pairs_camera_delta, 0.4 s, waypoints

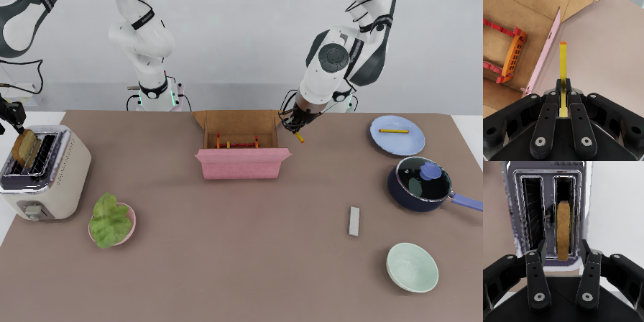R -630 -85 832, -4 59 81, -100 1 -6, 48. L 176 -104 995, -9 37 92, 90 -37 24, 8. Camera 900, 2 -58 -81

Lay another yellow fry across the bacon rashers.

R: rotation rx=+0.0 ry=+0.0 rz=+0.0 | L: position x=-172 y=+14 z=-2 rotation rx=-0.8 ry=+10.8 rz=+18.5 grip=-8
